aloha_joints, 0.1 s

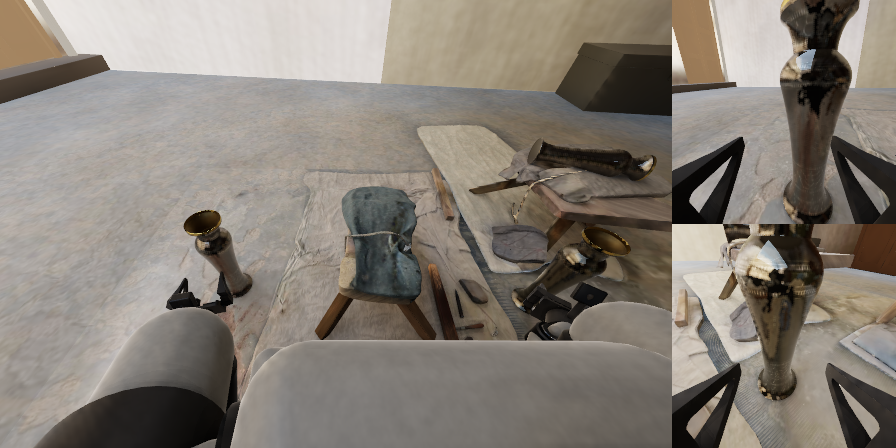R joints 33 -5 46 -114 8 6 -9, 357 -534 162, 74 -64 -22, -65 -76 5, 89. L joints 37 14 25 -95 24 -39 -19, 402 414 169, 96 22 18, 23 -97 0, 90. Torso joints 19. Base. Camera 64 60 731, 70 0 -71, 0 -100 1
[0.651, 0.247, 0.432, -1.666, 0.424, -0.681, -0.330, 1.00, 0.578, -0.084, 0.804, -1.987, 0.142, 0.100, -0.165, 0.99, 0.019, 0.000, 0.000, 0.000]

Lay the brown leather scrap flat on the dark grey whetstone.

[0.651, 0.247, 0.432, -1.666, 0.424, -0.681, -0.330, 1.00, 0.612, -0.071, 0.839, -2.103, 0.150, 0.326, -0.216, 1.00, 0.019, 0.000, 0.000, 0.000]
